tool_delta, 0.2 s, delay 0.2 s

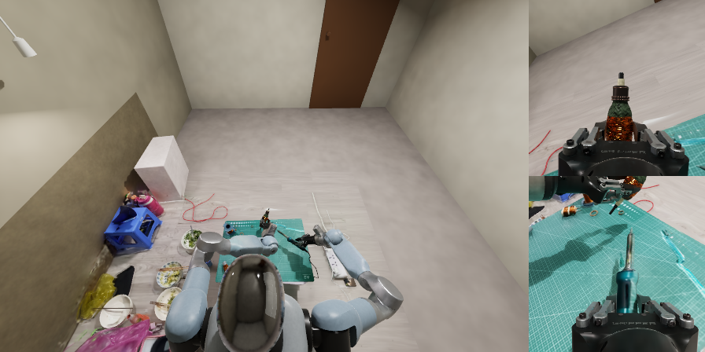R 169 1262 546, -66 71 24, 54 23 81, 29. L -20 1226 702, -9 50 86, 91 40 -14, 37. Camera 1360, -2 75 67, 100 2 0

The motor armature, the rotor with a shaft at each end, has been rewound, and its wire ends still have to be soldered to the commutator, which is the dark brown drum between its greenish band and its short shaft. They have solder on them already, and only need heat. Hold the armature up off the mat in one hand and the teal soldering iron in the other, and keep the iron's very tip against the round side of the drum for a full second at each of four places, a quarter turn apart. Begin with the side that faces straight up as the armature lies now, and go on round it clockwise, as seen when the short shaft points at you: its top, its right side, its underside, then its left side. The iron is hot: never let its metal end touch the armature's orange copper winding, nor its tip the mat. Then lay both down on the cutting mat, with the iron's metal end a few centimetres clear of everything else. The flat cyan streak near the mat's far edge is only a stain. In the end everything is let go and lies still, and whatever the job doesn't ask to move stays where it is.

R520502498492503516471 L510506508503517533463
